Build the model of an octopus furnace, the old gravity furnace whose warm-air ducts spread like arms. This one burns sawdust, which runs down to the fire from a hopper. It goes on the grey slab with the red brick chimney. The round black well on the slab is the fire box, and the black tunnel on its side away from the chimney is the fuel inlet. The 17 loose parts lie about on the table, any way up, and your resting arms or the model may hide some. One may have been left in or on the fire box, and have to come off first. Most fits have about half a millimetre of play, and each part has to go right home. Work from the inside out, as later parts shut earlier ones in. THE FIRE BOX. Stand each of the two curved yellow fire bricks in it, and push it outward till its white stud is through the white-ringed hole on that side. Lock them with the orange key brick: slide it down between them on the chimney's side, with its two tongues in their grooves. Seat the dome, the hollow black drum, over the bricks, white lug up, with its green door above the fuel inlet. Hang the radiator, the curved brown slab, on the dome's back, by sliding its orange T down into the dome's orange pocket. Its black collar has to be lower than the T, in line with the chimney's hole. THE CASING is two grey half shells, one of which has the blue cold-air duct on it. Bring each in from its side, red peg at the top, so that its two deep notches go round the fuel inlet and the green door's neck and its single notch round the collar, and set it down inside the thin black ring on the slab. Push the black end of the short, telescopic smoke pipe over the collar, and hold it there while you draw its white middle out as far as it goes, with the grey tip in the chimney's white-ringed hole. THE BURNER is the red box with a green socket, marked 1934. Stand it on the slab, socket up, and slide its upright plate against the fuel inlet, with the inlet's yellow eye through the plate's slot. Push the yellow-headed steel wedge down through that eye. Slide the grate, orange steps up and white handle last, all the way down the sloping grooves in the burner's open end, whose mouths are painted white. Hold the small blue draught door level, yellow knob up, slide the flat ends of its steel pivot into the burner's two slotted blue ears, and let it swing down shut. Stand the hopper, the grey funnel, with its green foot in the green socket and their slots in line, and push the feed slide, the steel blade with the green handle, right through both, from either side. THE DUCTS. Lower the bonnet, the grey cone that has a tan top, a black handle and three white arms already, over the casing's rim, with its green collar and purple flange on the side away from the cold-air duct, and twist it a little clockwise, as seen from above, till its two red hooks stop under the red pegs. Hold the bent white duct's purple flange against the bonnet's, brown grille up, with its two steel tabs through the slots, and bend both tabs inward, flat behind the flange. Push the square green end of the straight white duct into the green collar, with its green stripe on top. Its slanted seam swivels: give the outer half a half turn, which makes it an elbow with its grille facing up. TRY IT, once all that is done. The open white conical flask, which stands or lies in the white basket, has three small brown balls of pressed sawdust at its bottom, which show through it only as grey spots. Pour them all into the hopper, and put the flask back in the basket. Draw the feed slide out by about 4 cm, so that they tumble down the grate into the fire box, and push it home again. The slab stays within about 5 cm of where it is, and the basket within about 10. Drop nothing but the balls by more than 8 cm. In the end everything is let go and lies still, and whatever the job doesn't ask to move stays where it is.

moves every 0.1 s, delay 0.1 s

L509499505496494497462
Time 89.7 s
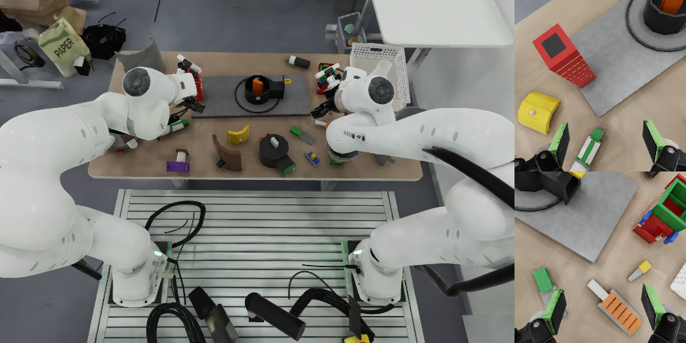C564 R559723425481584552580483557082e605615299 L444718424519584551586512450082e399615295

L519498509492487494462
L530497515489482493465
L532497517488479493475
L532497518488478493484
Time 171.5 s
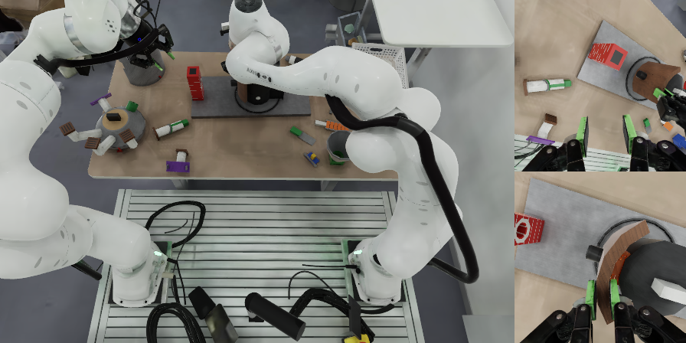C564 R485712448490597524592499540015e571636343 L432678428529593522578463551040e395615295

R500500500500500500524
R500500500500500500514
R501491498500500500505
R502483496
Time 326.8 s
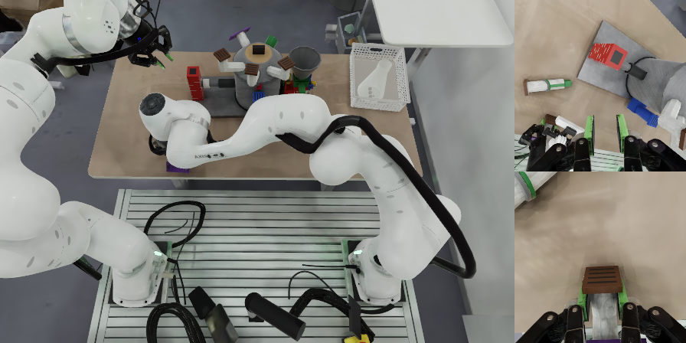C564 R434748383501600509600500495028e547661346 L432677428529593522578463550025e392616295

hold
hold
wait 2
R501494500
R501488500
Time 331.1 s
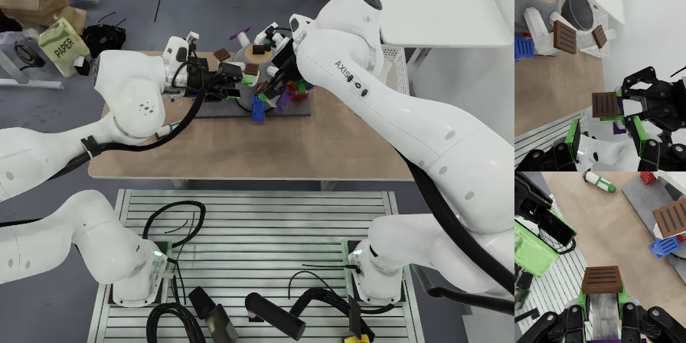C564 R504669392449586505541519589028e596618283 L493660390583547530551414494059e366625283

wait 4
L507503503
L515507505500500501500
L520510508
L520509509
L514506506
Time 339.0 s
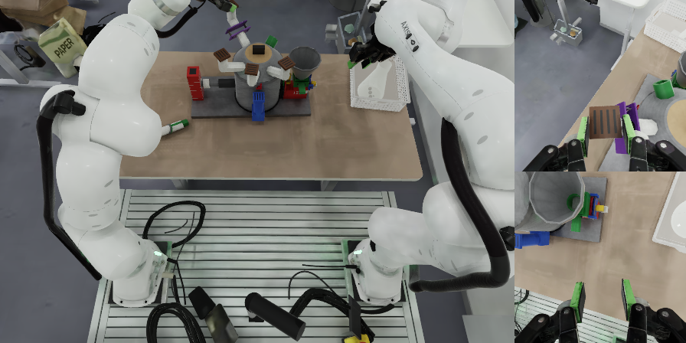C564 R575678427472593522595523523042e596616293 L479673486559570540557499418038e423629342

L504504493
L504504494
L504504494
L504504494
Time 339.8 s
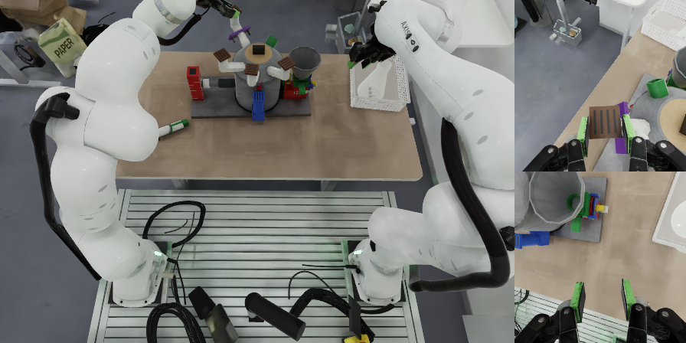C564 R575678427472593522595523523042e596616293 L481675482559570541558499418038e422628339

L501501498
L502501498
L502501498
L501501498
L500500500
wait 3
R484500509501498501540
R468499518502495502540
R450500529503492502537
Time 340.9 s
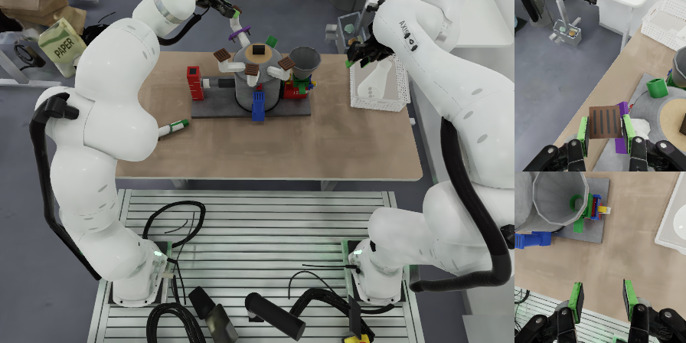C564 R571678429470593522594524525049e597616295 L481675482559570541558499418038e422628339

R447500532503491502528
R445499533503491503519
R446499533504492503510
R446499533504492502500
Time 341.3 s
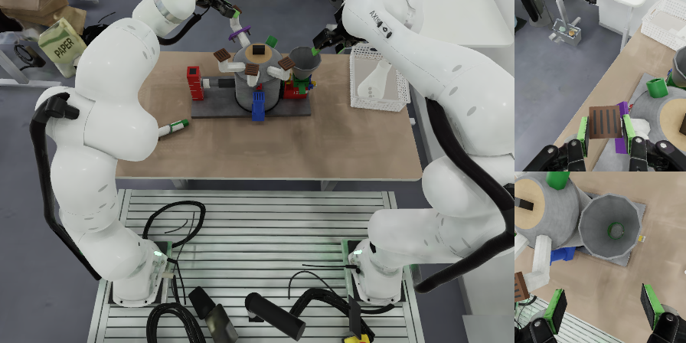C564 R548678441464591522589526538082e598616310 L481675482559570541558499418038e422628339

R444500533504492502500
R444500533504492502500
R446501534504492503500
R445505532504491503500
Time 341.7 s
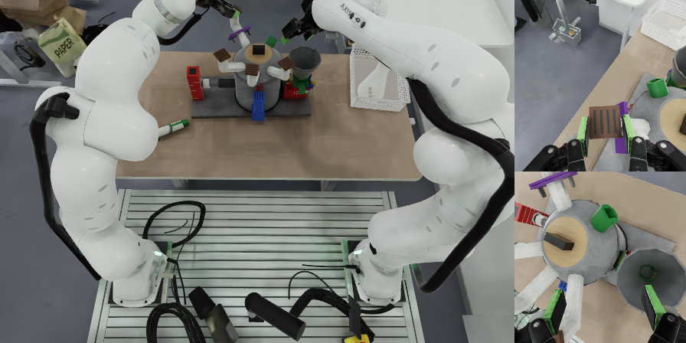C564 R525678453458588522582526551082e598620328 L481675482559570541558499418038e422628339

R446508533504491503500
R451515531504492502500
R455517528504493502500
R461518523504494502500
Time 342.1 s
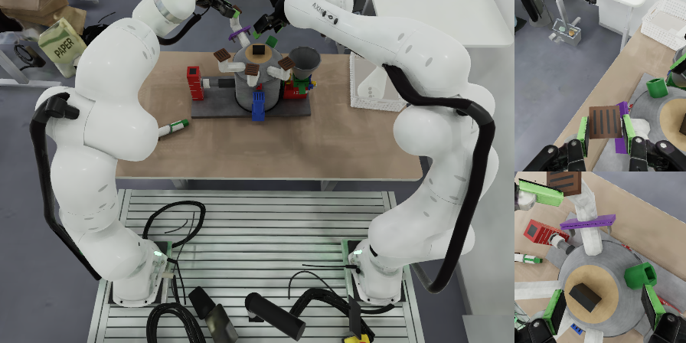C564 R503684465452585521574526562082e593630347 L481675482559570540558499418038e422628339

R465518521504495502500
R476516515502497501500
R485513510
R496503505
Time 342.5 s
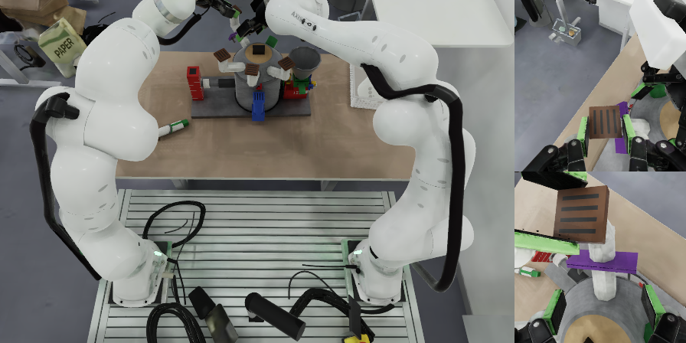C564 R490692471449584521569525568082e588639357 L481675482559570540558499418038e422628339

R500498502
R501498500
hold
hold
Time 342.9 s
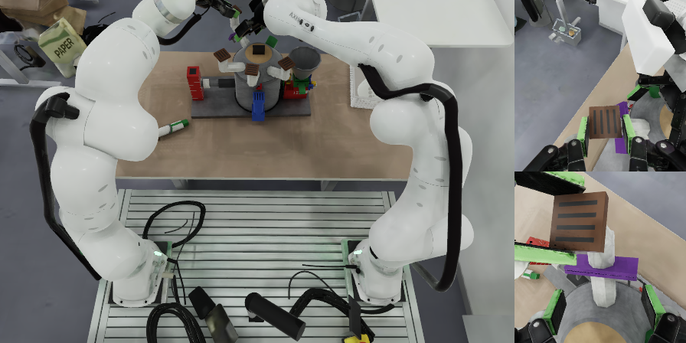C564 R489693472450584521569525567082e587640358 L481675482559570540558499418038e422628339

hold
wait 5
R497504501
R494509503
R491513504
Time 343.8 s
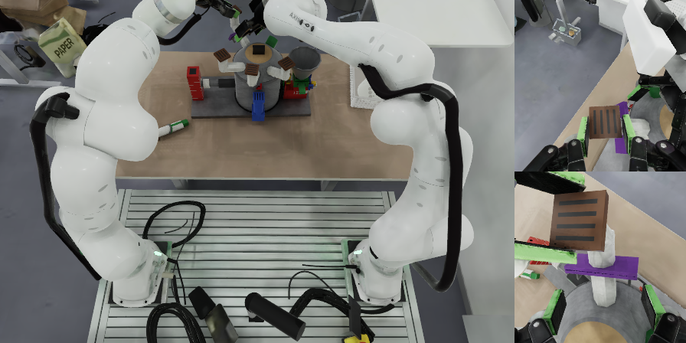C564 R489694472449584521569525567082e587641358 L481675482559570540558499418038e422628339

R492513506
R493510505
R494509504500500500500
R495507504
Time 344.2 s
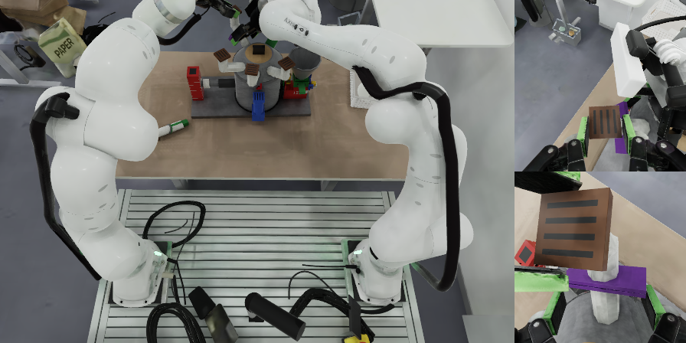C564 R485698473449583521569526568082e585643360 L481675482559570540558499418038e422628339

R500501503501500500484
R503496501501500500484
R503495499500500500478
R502497498500499500488
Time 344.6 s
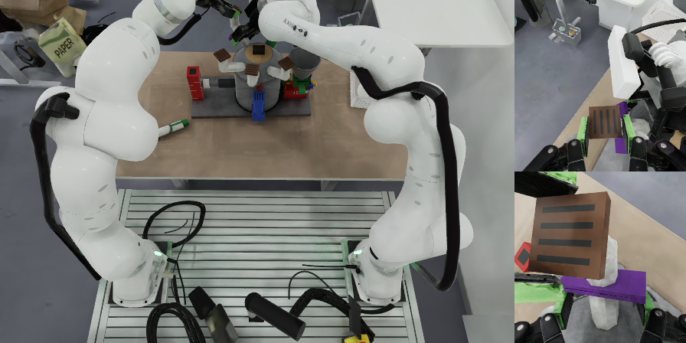C564 R485699474449583521569525567068e585644361 L481675482559570540558499418038e422628339

R501497498500499500480
R501497499500500500487
R502497500500500500478
R503497501500500500486
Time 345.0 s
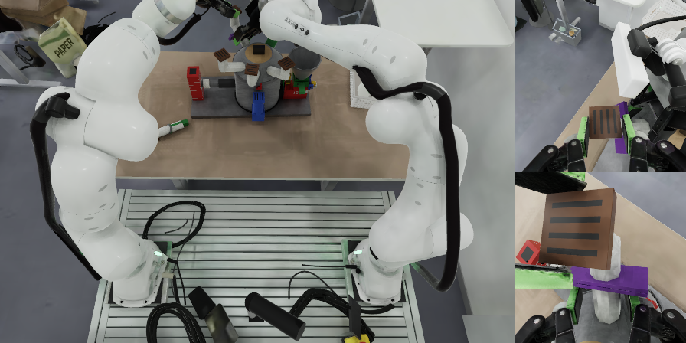C564 R486698473448583521569526568047e586643360 L481675482559570541558499418038e422628339

R503498502500500500489
R502499502
R499499499
hold
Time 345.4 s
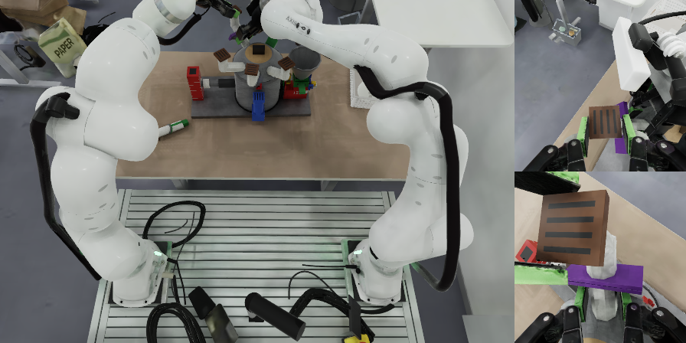C564 R487697473448583521569526568034e586643360 L481675482559570541558499418038e422628339

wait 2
R498498502
R497497505
R496496507
R497497506
R498498503
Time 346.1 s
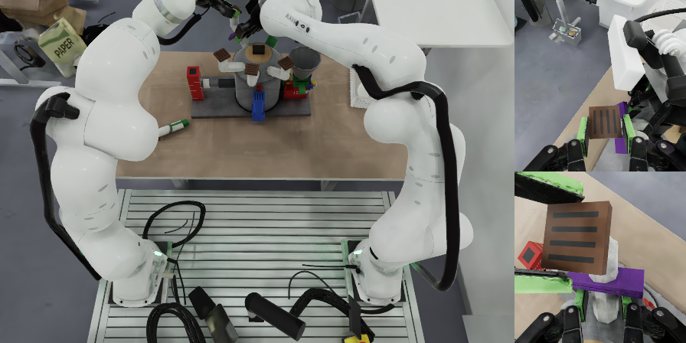C564 R486696474448583520568526568034e585644361 L481675483559570541558499418038e422628339

R499498503
R499498503
R499498503
R499498503
R499498503
R499498503
R499498503
R499499502
R500500501
R500500501500500500506
R500500501500500500506
hold
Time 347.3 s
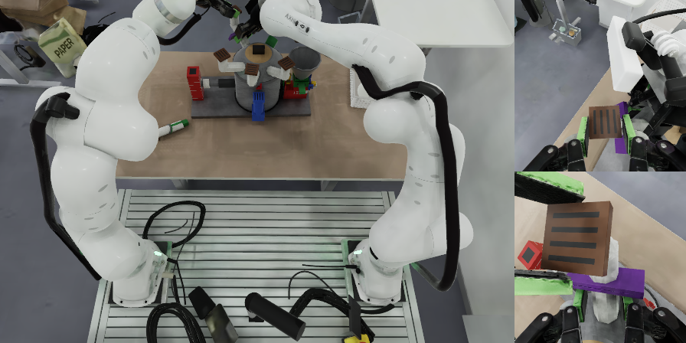C564 R486696474449584519568526568039e585644361 L481675482559570541558499418038e422628339

R500499502
R503494500 L500500500500500500524
R506490498 L500500500500500500524
R511484495 L500500500500500500524
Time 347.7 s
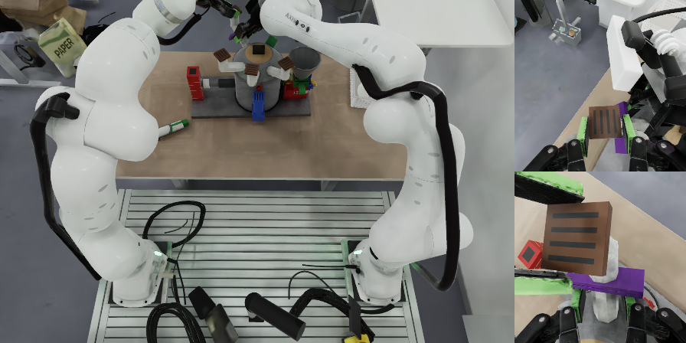C564 R486695474449584520568526568041e585644361 L482675482559570540557499418042e422628339

R513483492 L498499502501499500517
R518484489499501500500 L491492498501499500508
R521486486499502499500 L486485493
R529485482498503498500 L475486482500500501494
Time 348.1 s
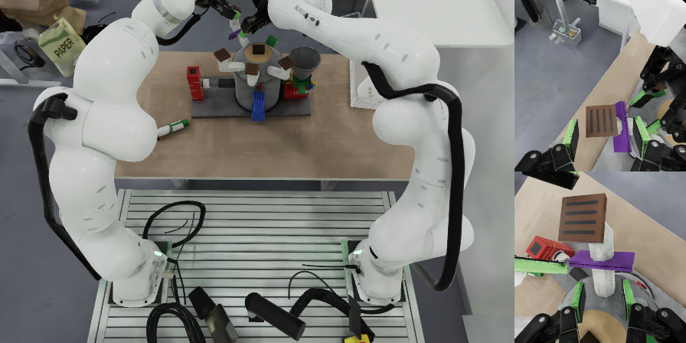C564 R492688471449583520569526567041e589638356 L480673481559570541558499418062e421626337

R533483478497505498500 L468493474499501503494
R540484476496506498500 L465514466498501504500
R543487474496507498500 L466528464498501505500
R548492471496508498500 L466540464498501505500
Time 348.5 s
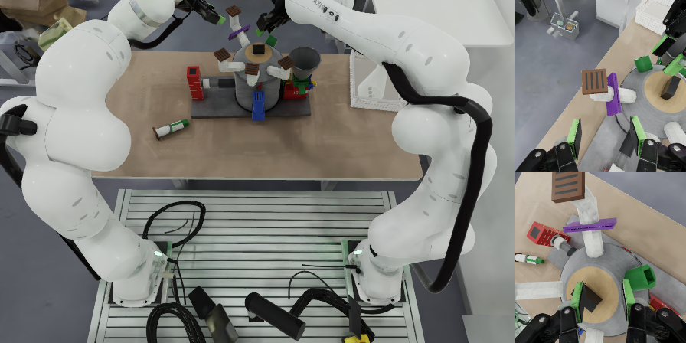C564 R507680464452585521575527561041e594628344 L468674470557573538556499417056e411620328

R553494469496509497500 L467538465499502505500
R556498466496509497500 L467536465499502505500
R555500466496509497500 L467537465498501506500
R556503467496509498500 L467537465498501505500
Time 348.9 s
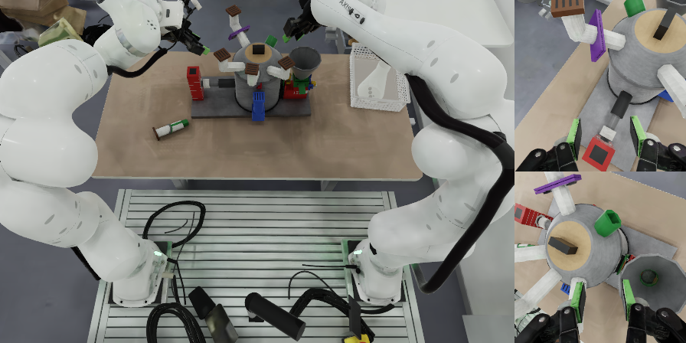C564 R529677452459588522583527549041e598619326 L455690454553578534554500416056e400617318

R555503467497509498500 L467536465498502505500
R555502467497509498500 L467535466498502505500
R555502466497509497500 L468534467498502505500
R555502467496509497500 L470533468499502505500
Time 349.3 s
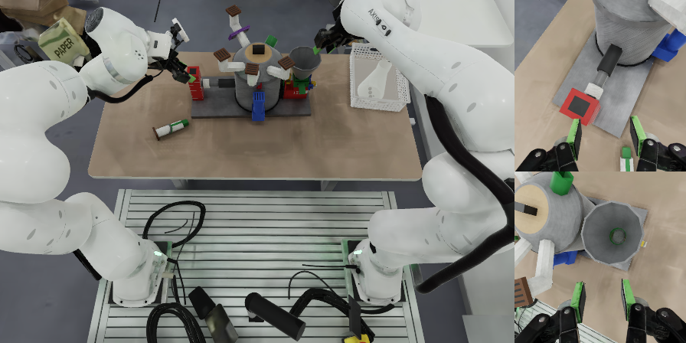C564 R552677440465591523590526536041e598616307 L442705439548583529552500414056e391616309

R555503468497509497500 L469534468499501505500
R543502474498507498500 L468535467498501505500
R532502480498505498500 L467536466498502505500
R514502490 L468538467498502505500
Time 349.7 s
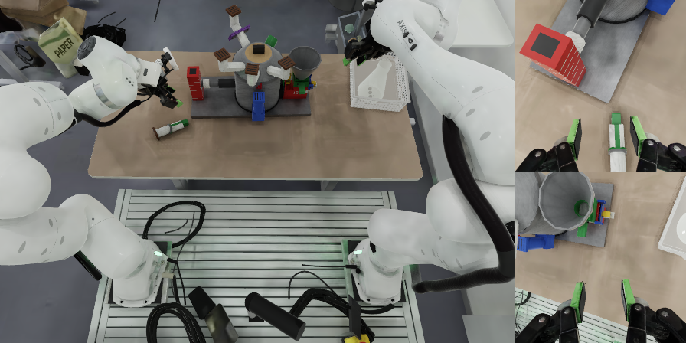C564 R572677429470593523594524524041e598616294 L430720424543587524549500413056e385616302

R506503497 L470539468498502504500
L484534483499501503500
L498528497
R501502500 L505514506
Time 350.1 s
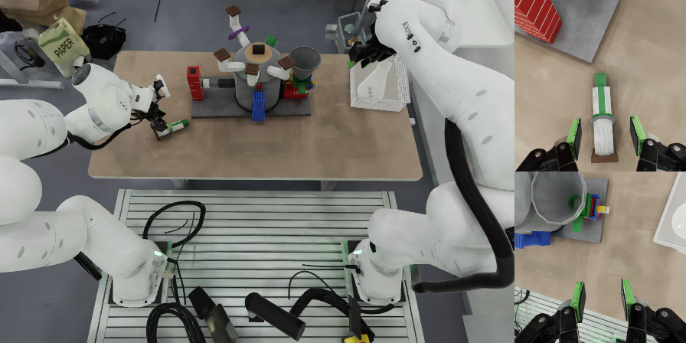C564 R575678427471593523594524523041e598616292 L421735413540589521547500412056e383617299

R501501500 L501506505
L497496503
L497498501
L498500501
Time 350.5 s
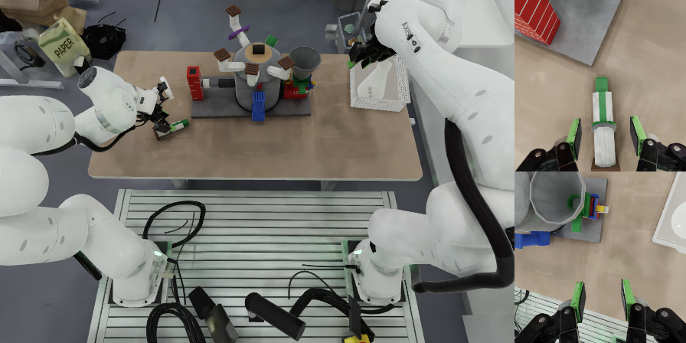C564 R575678427471593522594523523041e598616293 L423738414539589521547500412056e385616303

L498500501
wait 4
L503508503
L507516505
L510520506
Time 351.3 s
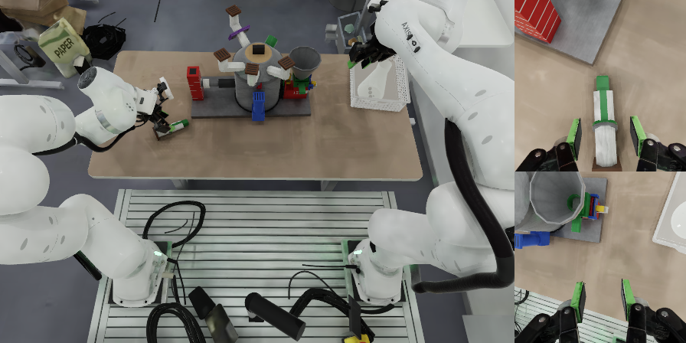C564 R575678427472593522595523523041e598616293 L422739415539590521547500412056e385616304

L510518505
L507513504
L505511503
L504507503
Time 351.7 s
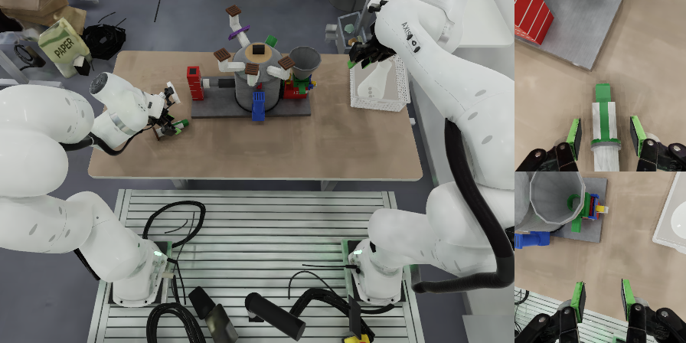C564 R575678427472593522595523523041e598616293 L426746416539590521547500412056e391616312

L502503502
L501501501500500500460
L501500500500500500460
L501501500500500500460
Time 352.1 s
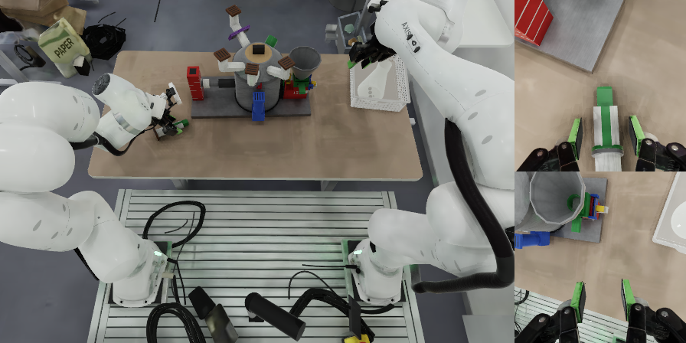C564 R575678427472593522595523523041e598616293 L426748417539590521547501412044e392616314

L501500500500500500460
L501500500500500499466
L501500500500500499472
L500500500500500500472
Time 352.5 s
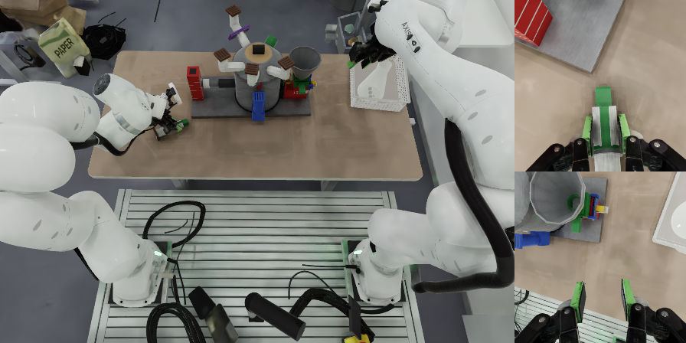C564 R575678427472593522595523523041e598616293 L426748417539589521547500412029e393616314

L500500499500500500472
hold
R489491496499494500518 L500494499
R477482492498487499518 L500488499
